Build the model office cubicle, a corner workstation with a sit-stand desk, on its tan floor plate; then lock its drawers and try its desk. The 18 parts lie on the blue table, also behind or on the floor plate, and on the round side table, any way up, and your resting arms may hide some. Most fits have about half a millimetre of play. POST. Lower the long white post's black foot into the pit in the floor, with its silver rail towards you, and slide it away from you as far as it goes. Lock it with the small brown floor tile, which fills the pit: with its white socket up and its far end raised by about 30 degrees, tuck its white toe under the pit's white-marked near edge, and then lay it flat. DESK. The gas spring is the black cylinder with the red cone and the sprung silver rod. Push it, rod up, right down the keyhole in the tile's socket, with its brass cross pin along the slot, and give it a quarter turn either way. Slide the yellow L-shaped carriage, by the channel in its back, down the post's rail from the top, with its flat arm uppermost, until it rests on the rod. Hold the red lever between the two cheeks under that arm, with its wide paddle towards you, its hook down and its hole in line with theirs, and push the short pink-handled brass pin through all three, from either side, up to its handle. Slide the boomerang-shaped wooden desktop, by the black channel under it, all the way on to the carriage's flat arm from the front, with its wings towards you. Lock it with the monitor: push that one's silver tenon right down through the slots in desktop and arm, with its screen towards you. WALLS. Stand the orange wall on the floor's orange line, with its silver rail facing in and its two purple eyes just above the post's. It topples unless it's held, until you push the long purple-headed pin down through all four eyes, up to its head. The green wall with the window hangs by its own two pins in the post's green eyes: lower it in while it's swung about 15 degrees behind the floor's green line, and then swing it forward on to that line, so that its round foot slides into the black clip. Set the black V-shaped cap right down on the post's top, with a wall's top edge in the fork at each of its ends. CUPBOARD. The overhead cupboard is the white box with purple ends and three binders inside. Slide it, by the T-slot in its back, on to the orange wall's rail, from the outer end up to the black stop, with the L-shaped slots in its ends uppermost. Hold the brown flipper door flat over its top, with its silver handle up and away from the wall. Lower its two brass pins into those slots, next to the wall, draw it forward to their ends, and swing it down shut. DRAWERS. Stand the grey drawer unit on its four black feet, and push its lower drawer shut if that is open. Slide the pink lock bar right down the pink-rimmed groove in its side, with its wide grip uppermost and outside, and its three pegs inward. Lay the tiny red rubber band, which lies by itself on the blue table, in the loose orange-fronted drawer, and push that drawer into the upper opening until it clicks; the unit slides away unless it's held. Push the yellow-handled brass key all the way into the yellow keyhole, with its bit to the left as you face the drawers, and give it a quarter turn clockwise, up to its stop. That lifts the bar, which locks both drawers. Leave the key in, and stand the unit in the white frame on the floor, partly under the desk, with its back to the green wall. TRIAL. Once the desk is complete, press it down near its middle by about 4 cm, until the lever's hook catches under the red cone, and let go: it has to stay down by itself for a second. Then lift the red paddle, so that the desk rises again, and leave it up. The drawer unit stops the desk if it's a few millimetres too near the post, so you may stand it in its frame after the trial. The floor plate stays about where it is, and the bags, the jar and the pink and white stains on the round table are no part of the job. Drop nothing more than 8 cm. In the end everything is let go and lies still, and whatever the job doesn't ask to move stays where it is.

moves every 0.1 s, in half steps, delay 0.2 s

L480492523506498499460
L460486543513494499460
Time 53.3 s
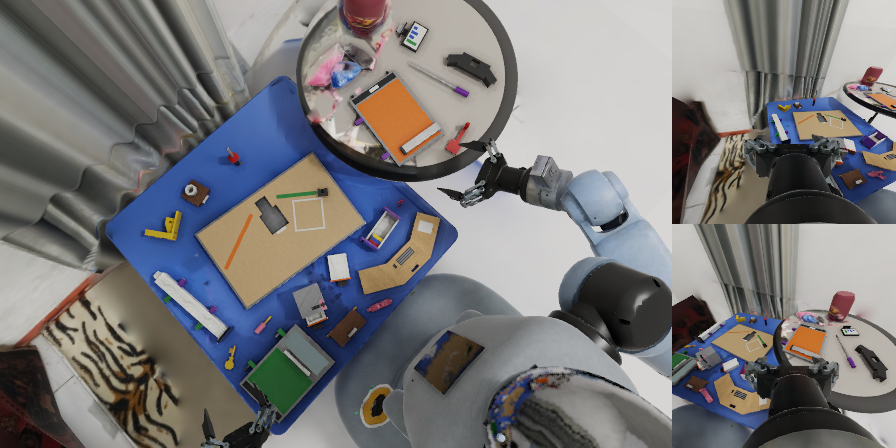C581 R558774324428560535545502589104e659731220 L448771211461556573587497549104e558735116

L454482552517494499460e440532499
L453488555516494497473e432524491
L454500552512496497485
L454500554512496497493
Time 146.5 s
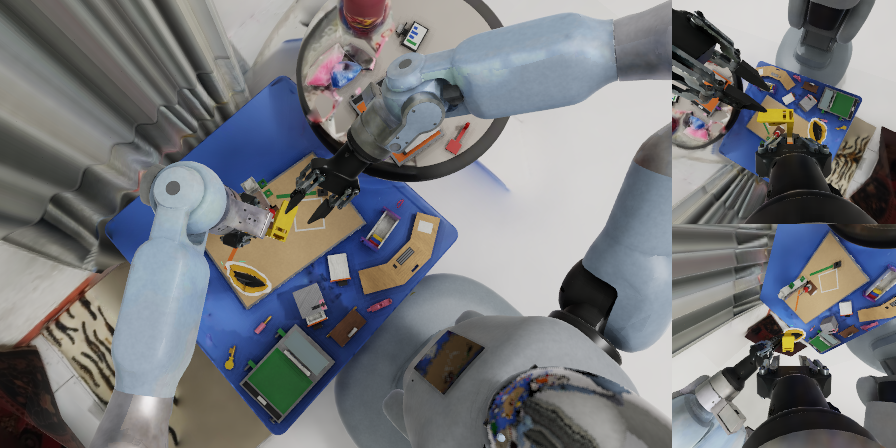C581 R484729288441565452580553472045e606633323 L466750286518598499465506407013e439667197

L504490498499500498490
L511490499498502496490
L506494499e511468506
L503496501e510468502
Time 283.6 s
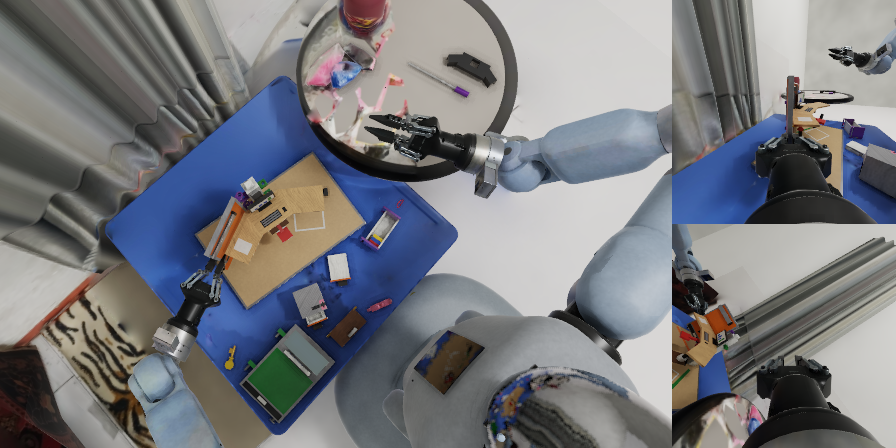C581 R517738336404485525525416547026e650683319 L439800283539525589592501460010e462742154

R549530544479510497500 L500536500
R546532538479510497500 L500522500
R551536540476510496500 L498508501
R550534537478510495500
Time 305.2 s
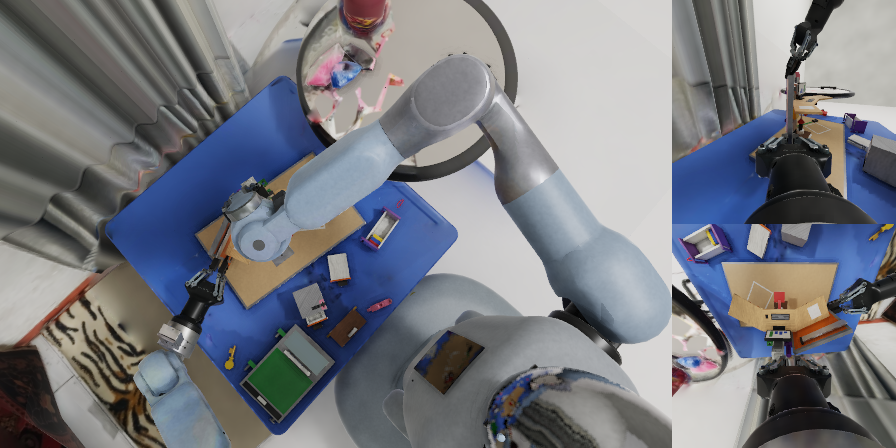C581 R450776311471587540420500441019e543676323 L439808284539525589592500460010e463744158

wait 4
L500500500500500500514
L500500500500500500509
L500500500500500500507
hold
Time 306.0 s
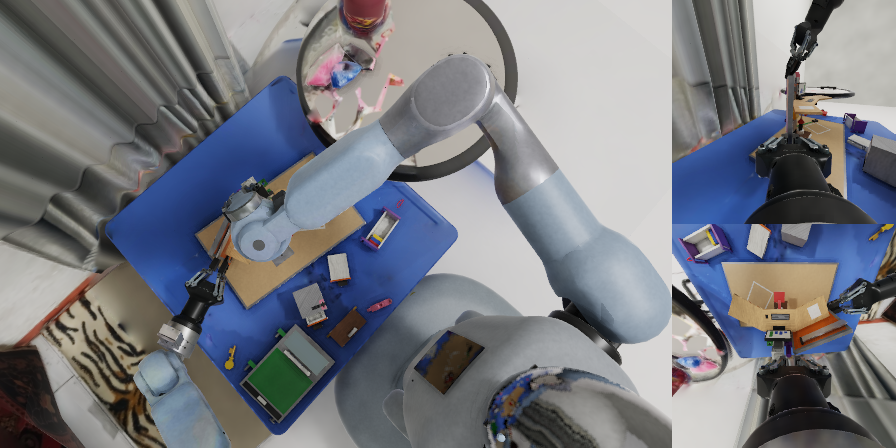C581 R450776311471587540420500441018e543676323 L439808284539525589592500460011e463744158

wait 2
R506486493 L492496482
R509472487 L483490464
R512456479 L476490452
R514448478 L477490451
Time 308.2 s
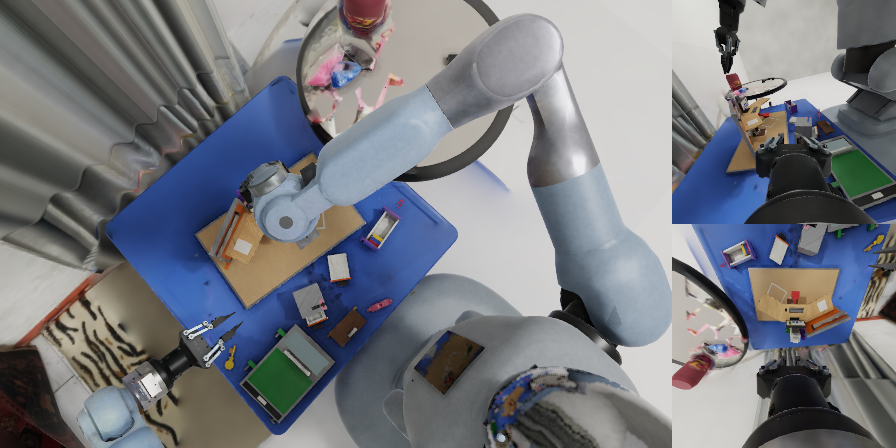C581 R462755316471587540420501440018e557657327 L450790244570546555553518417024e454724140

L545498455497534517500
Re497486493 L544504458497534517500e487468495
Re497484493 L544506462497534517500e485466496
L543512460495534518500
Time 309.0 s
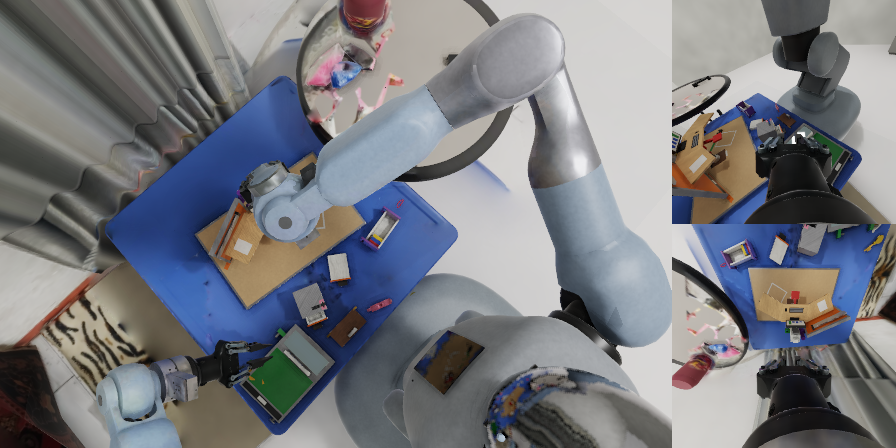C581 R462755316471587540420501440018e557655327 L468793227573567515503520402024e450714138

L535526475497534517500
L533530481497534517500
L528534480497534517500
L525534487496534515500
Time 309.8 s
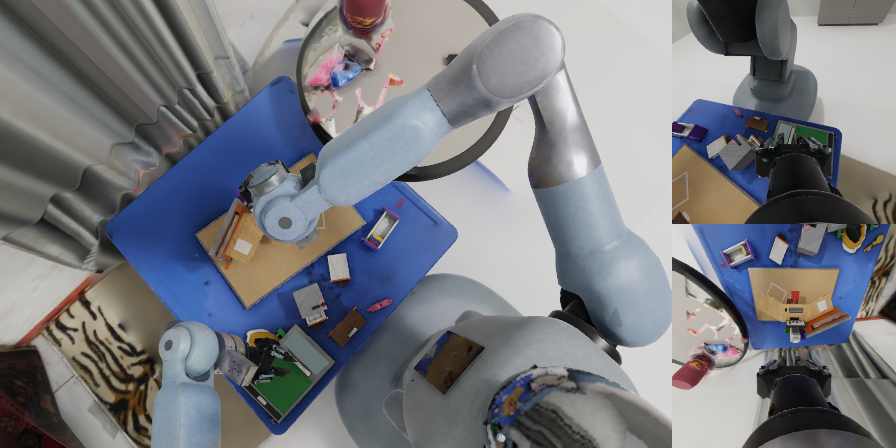C581 R462755316471587540420501441018e557655327 L478805218554582481455510411024e445713147

L503522497499516507500e486488531
L500518500499514507500e484480532
L495514498498512505500
L498512501498510505500
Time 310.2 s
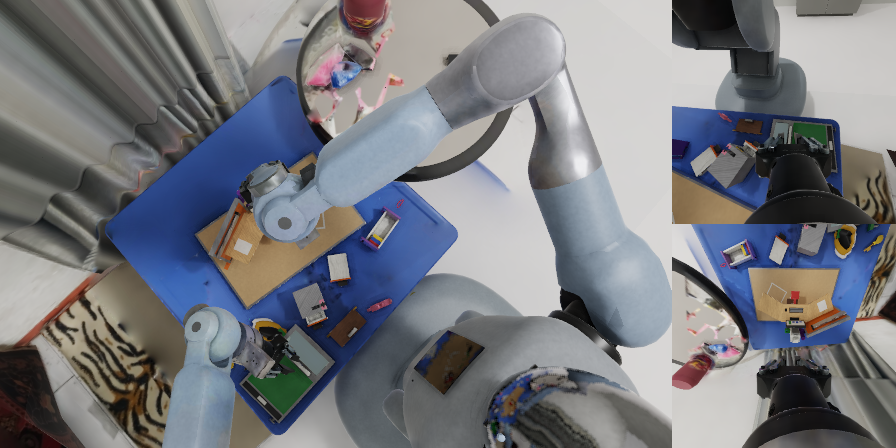C581 R462755316471587540420501441018e556653326 L479811217544585472441504420024e444714154

L497514499498508505500
L498514501500508504500e486478526
L497514499499508503500e483470530
L492508497497506503500
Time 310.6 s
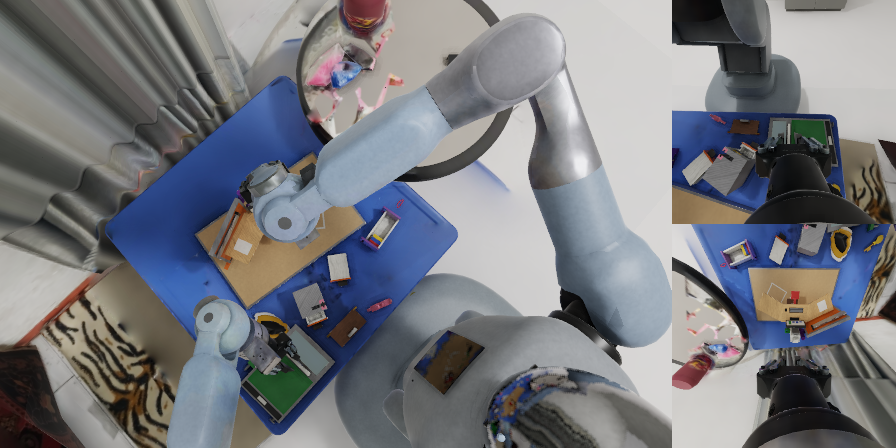C581 R462755316471587540420501441018e556653326 L479814217538587468434501425024e442713159

L495504498
hold
hold
hold
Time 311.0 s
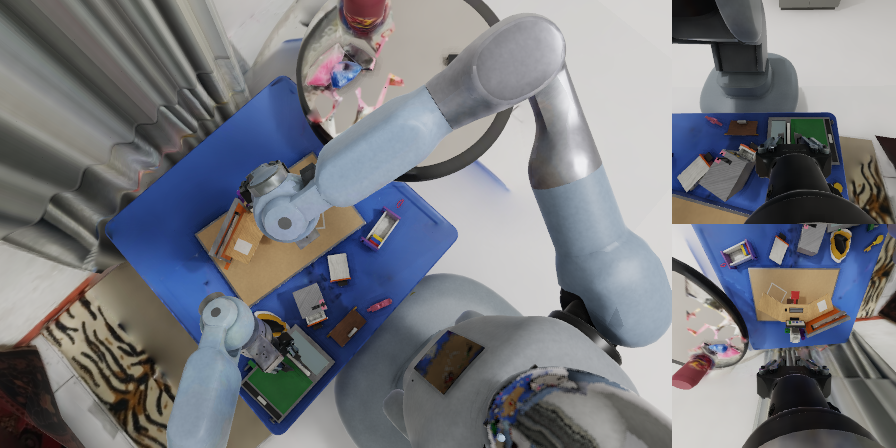C581 R462755316471587540420501441018e556653326 L479815217536587466431500427024e440710163

L504518494499498503500
L509530491
L517528488
L513524490e492484517
L509520491e488474521
L500514491
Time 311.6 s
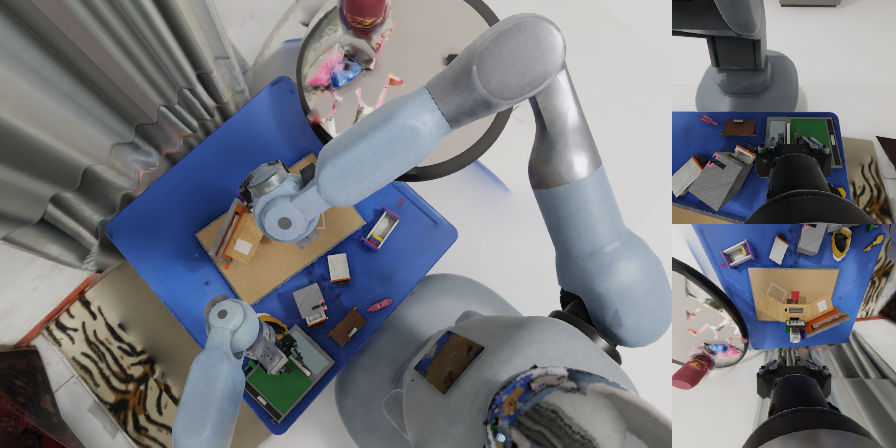C581 R462755316471587540420501441018e556653326 L480819216535587466432499427024e441712163

L502512495
L505512496
L505508496e493484514
L506510495e492480517
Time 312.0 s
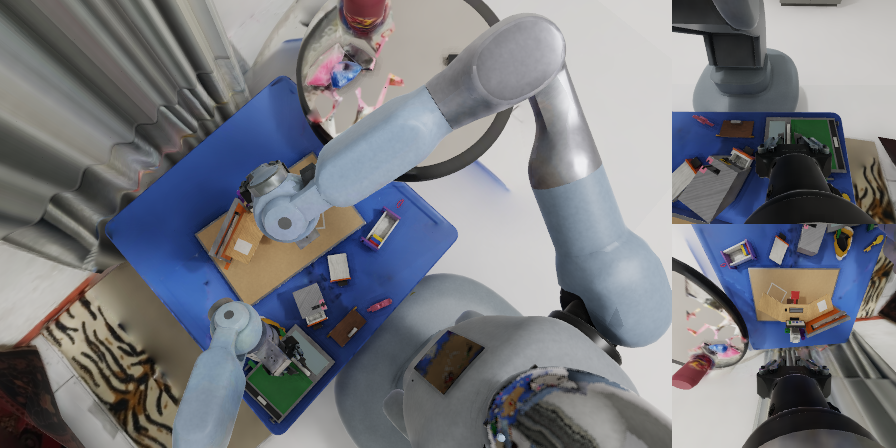C581 R462755316471587540420501441018e556653326 L481823215535587466432499427024e439709166

L502510495
L502510495
L504506498500498500476
L502502499500498500476
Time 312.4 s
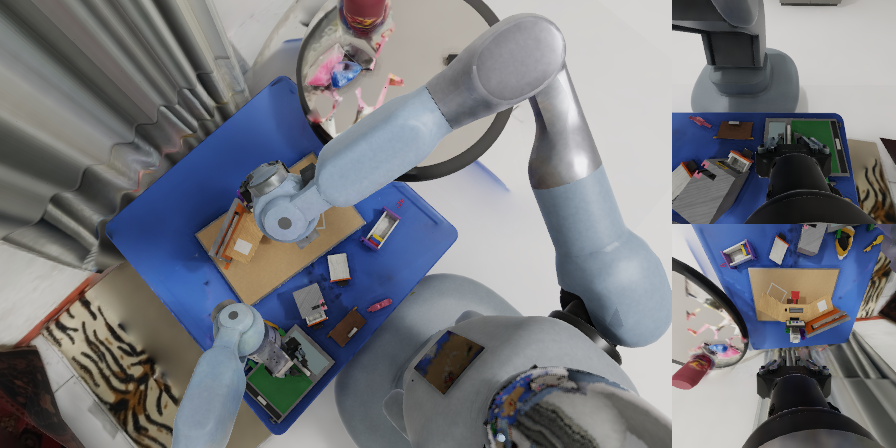C581 R462755316471587540420501441018e556653326 L482825214535587466432499427024e439707167

L502502499500500500485e498494505
L502502499500500500494e499494507
L502500499500500500494
L502500499500500500494
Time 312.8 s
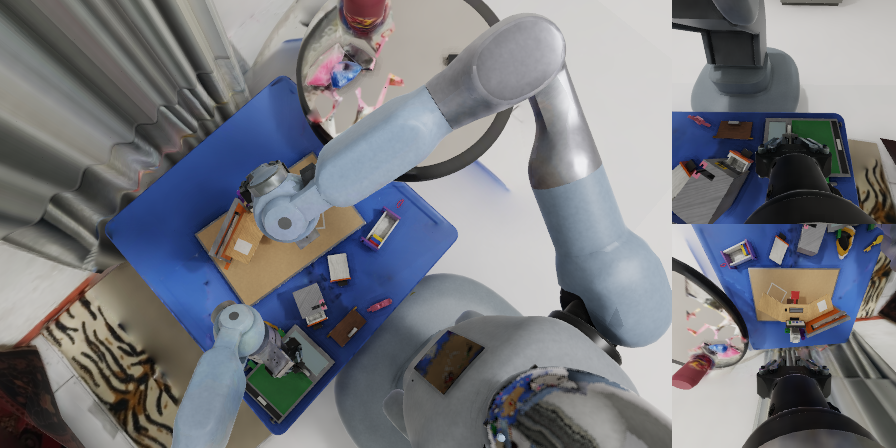C581 R462755316471587540420501441018e556653326 L482825214535587466432499427007e438707168

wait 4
R506500493490514498506 L502472499
R512500488483528497506 L500442500
R509498487481532498500 L496430511513490499494
R511500486480530496500 L498434519525482497494
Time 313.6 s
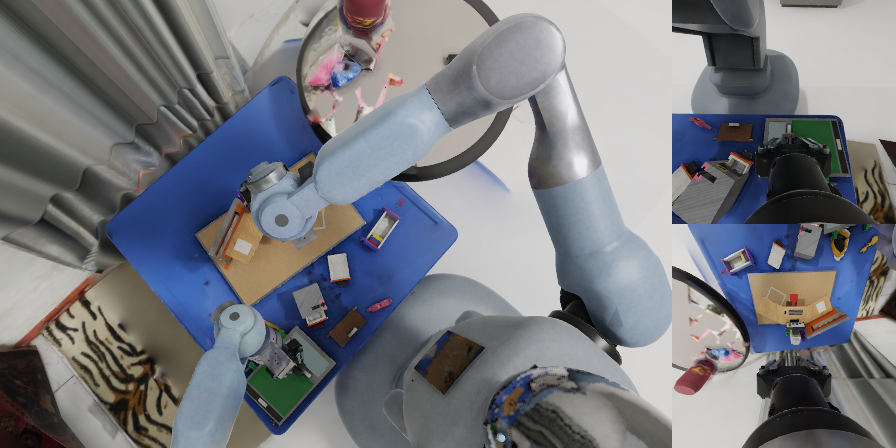C581 R463755315475589538416499446021e556654326 L483822213535587465432498427007e438705166

R511500486479532497500 L497436528531478495494
R509500487479532497500 L499436542532478494494
R509502487480530496500e497496497 L494440549529478496494
R510500489483530497500e497490495 L493442552527480496494
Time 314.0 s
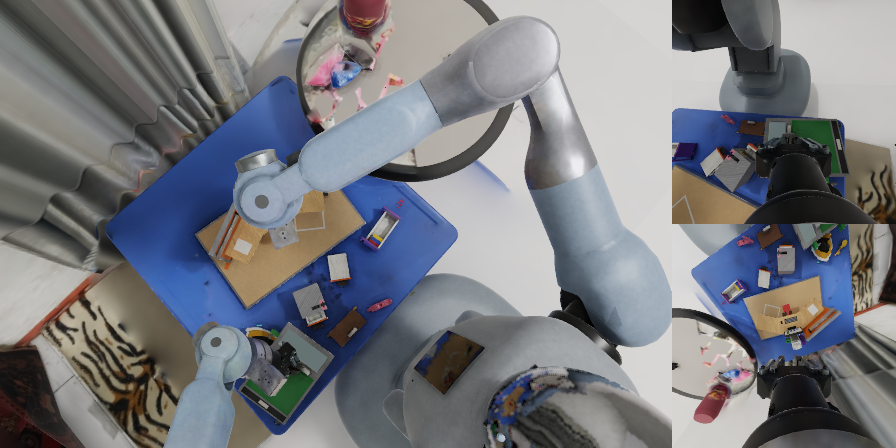C581 R466755312484594531407495465023e555656326 L482811216540590482441510420007e439698153

R505496496490520498500 L495458542521486497494
R506498495488518499500 L493462543519486498494
R508500490486522498500 L494456553522484496494
R509502491486522498500e502492499 L491458553521486497494
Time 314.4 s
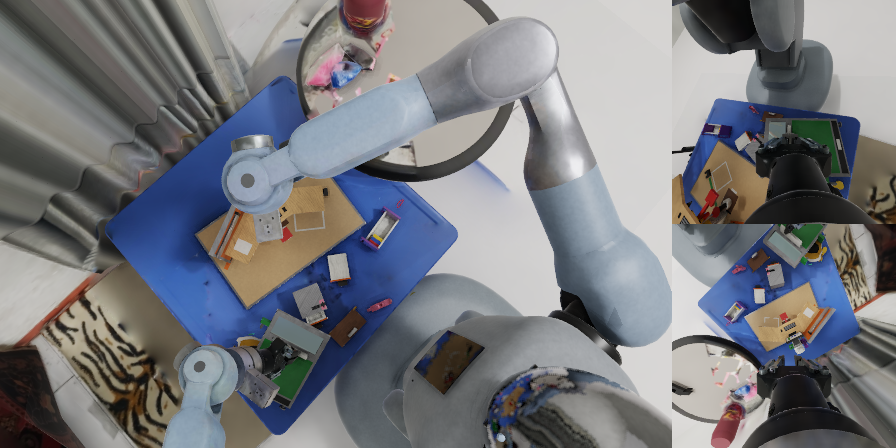C581 R468755310492597522401495484023e555656326 L481800226543590504453527416007e443693141

R509500491486520498500e503486497 L491460553519486498494
R509498496488522497500 L492456559521484497494
R508498494488522497500 L493456556520484495494
R509500491488522497500 L493458556520484495494
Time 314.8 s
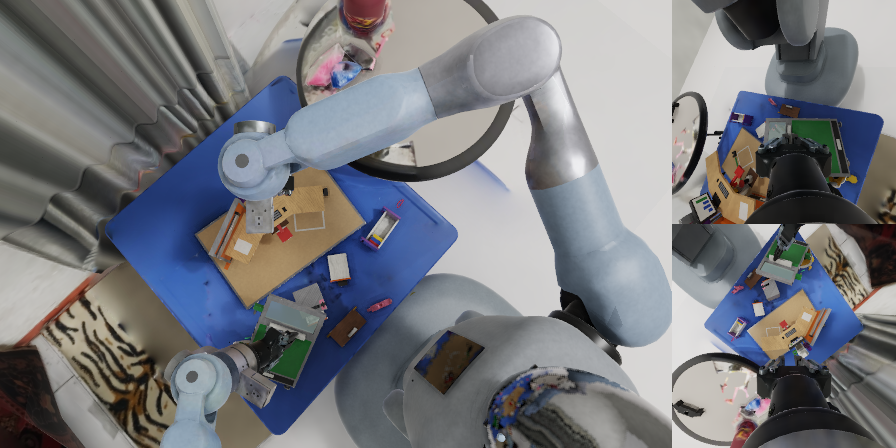C581 R470755307496599511400496502023e556655326 L480791238544586524464542417007e445691136

R510500489486522498500e507492501 L491458561522484496494
R508500490486520498500e506486499 L493462556521486497494
R510498498488522497500 L492462554521486497494
R510498493486526498500 L492460559522484496494
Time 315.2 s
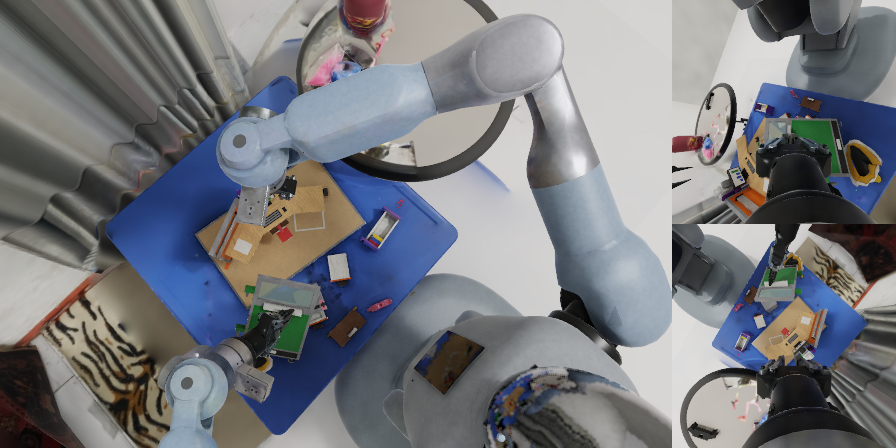C581 R473755304500600501402500517023e557656327 L478783250543580542475555420007e446691134

R509500491488522497500 L493464552520484495494
R510502489486522498500e509490500 L495464551520484495494
R511500486483526497500e513488500 L495460555524482495494
R511500499490520498500 L497470541519486498494e508514490
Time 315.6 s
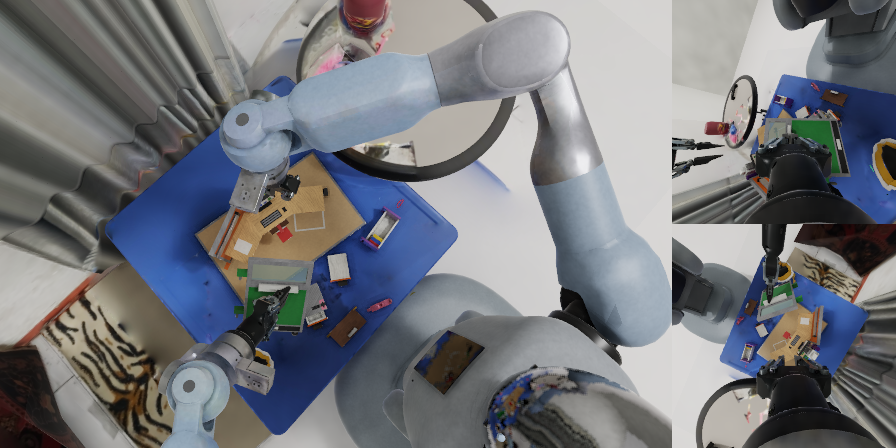C581 R475755302501600491406504533023e559656328 L477776262539571558486567427007e447691132

R508500494486522498500 L497470537520484495494e509516487
R513500485480528496500e519498507 L496460548528480494494
R515500484480532496500e523494507 L497476528516488497494
R516500491483532497500 L503496505
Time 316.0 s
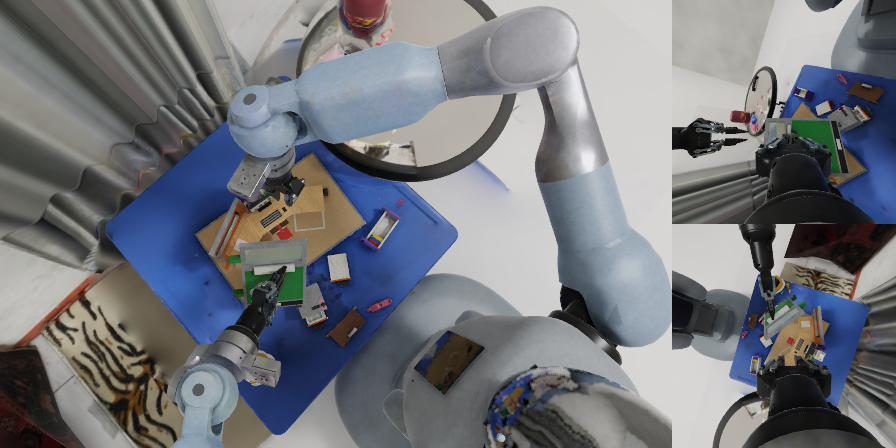C581 R477755300501598482412509546023e561656329 L476769270534561571495577436007e448693131

R517500488480530496500 L498498501
R517502484478532495500e529504511
R515502480479532497500e525480502
R518502487482530495500
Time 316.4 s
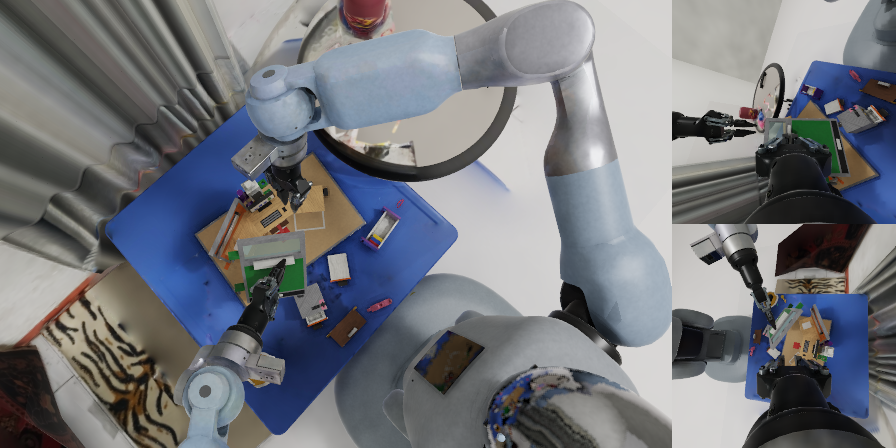C581 R480755297497594466427522565023e568657332 L475767274531556577499581442007e448694130

R519500489482530495500
R517500488480532496500
R519502489480532496500
R518502487480530496500e529484500
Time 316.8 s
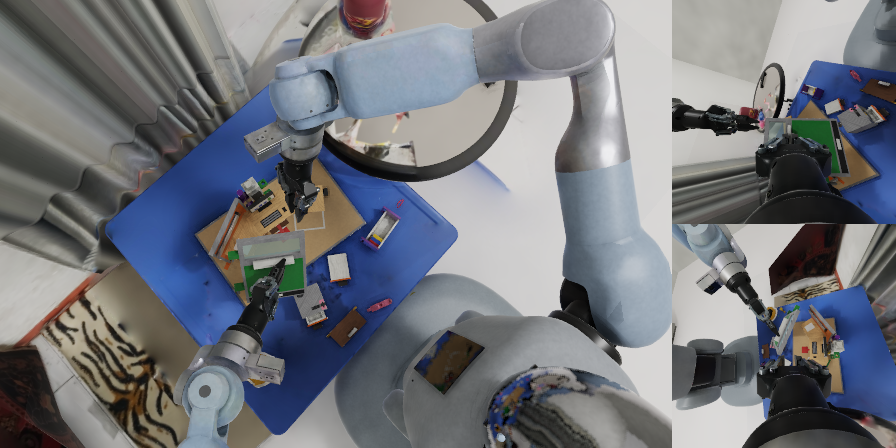C581 R482755293490588453445534576023e573653332 L475766274530556577499581442007e448694130

R514502492489516496500e510478493
R511502495492514497500
R507498490488520497500
R511500491486520498500e519488498
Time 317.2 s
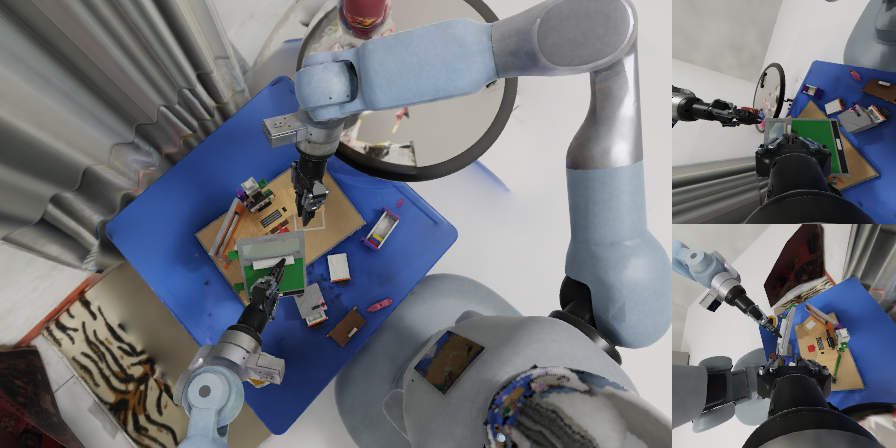C581 R485755291483583446460544580023e578650332 L475766274530556577499581442007e448694130

R511502486486518498500e510478493
R512502492489520496500
R511500491488520497500
R508500494492512497500
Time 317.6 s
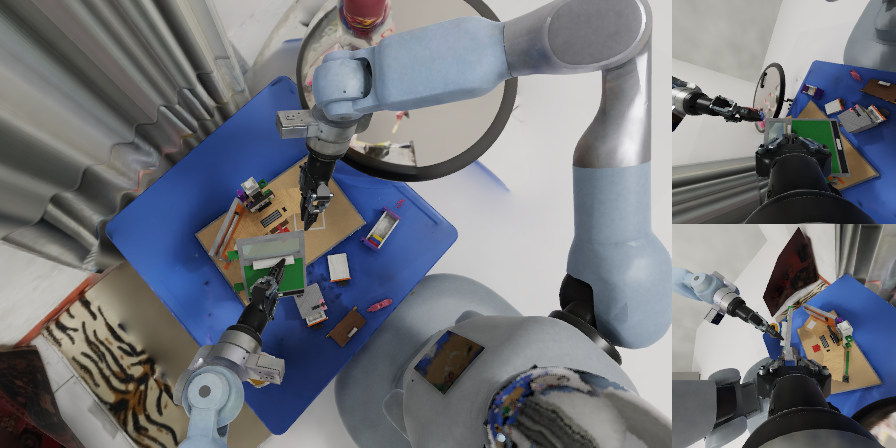C581 R486755289477578442472552581023e581649332 L475766274530556577499581442007e448694130

R505502496e488476488
R500500496e483474488
R502500499
hold
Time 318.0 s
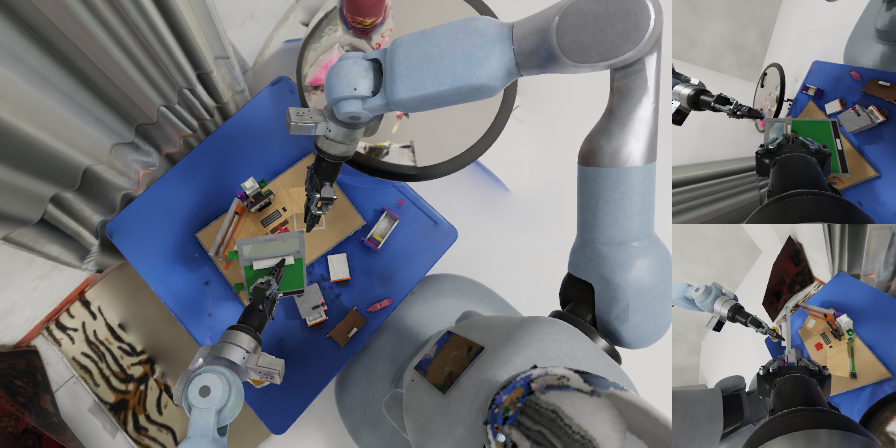C581 R487755288473575440480557580023e583648332 L475766274530556577499581442007e448694130

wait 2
R492514488
R488526479
R489530476
R493518485e460478481
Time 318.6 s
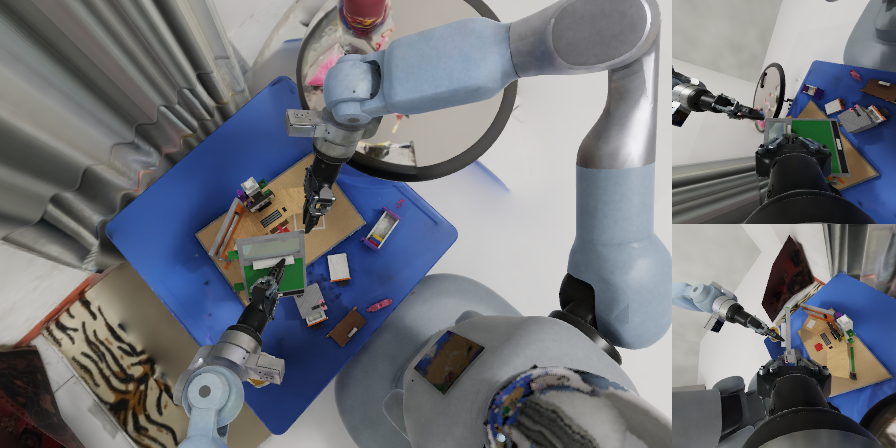C581 R486756287473576440480556580023e581647331 L475766274530556577499581442007e448694130

R494514487e458468475
R497516495
R498516492
R498514490e474488486
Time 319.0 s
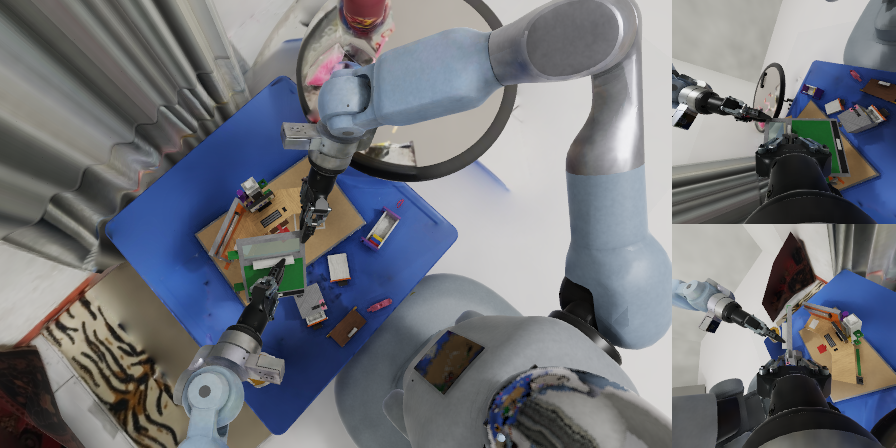C581 R485760284473575440480557580023e574644329 L475766274530556577499581442007e448694130

R498512490e470482483
R500508496
R498506496
R497508493
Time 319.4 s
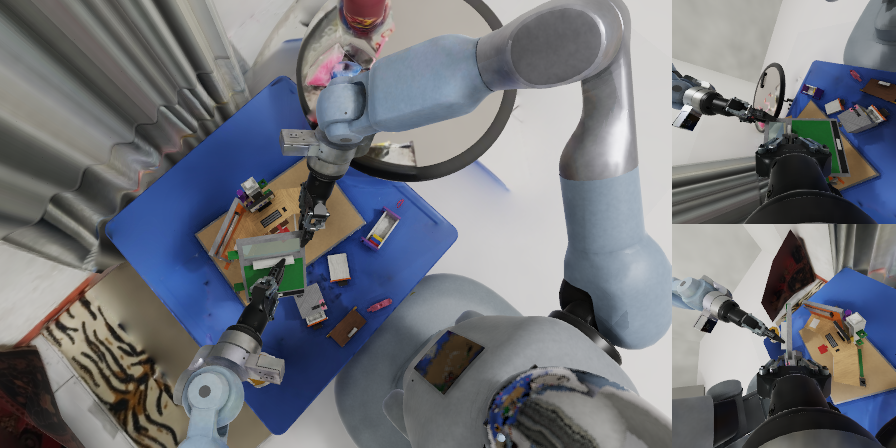C581 R484762282473575440480557580023e570643327 L475766274530556577499581442007e448694130

R498510492e478490486
R499506494498500501476e481488487
R502502499500500500476
R501502502500500500486
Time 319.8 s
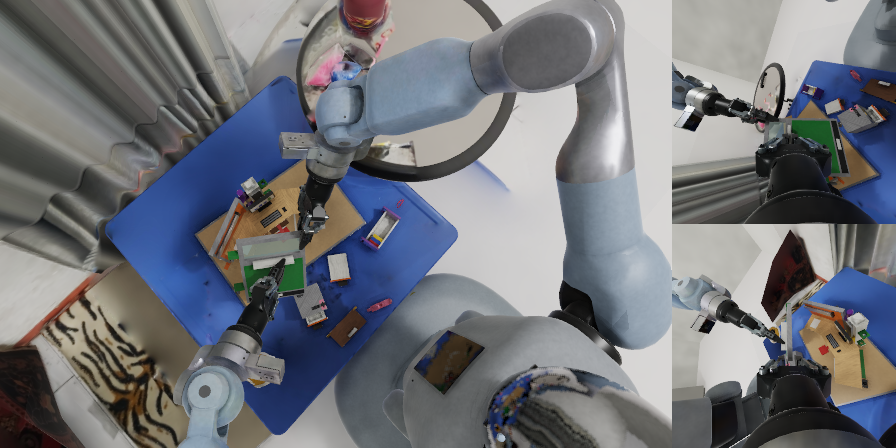C581 R484764281473575440480557580019e568642325 L475766274530556577499581442007e448694130

R500500500500500500491
R500500500500500500491
R500500500500500500491
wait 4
L500500500500500500514
L500500500500500500510
L500500500500500500507
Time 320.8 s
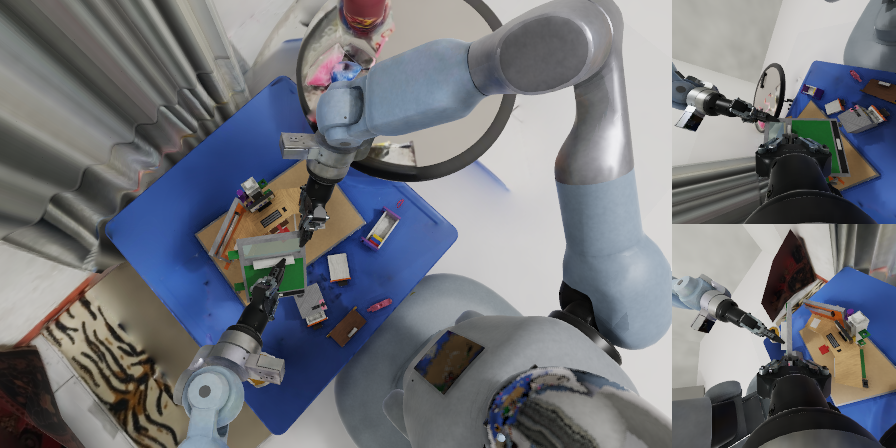C581 R484764281473575440480557580010e567641325 L475766274531556577499581442007e448694130

hold
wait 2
L486476465
L471450427
L475460450
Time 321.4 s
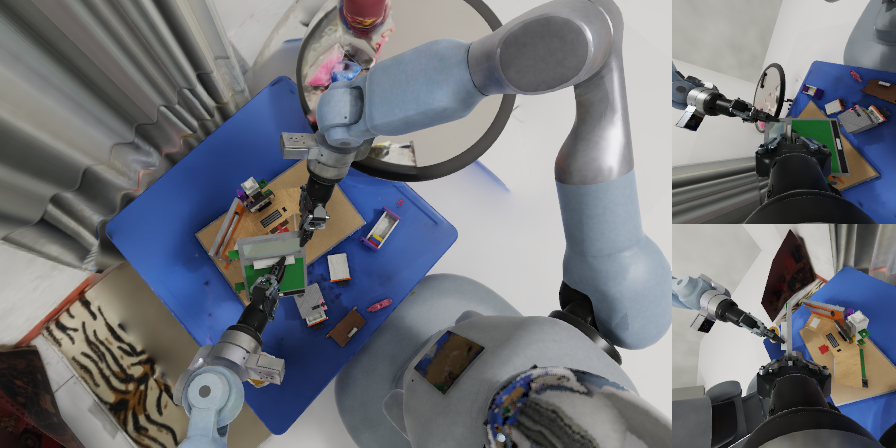C581 R484764281473575440480557580010e567641325 L475766274531556577499581442016e448694130

L495484489
L507496501
L504498500
L504498500
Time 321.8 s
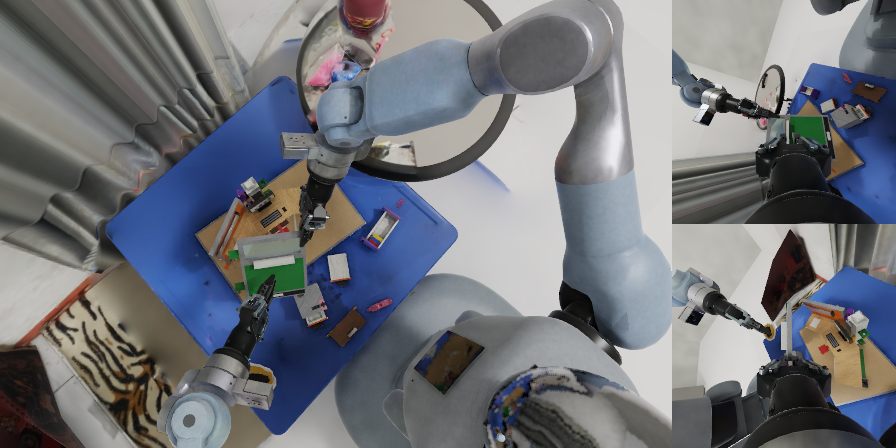C581 R484764281473575440480557580010e567641325 L471760265530556577499581442016e455688121

L505498502
L505498502
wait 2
L494500472
L487500442
L478504433
L483504433
L483502433
